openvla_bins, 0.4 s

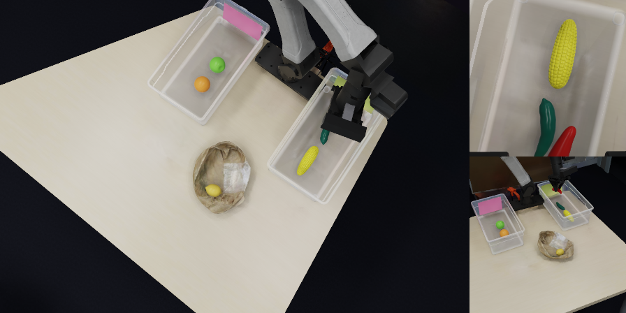R 260 -112 1009, -13 49 86, -93 -36 6, 16. Camera 1092, 0 -17 -99

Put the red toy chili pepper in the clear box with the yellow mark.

145 125 159 126 128 134 4
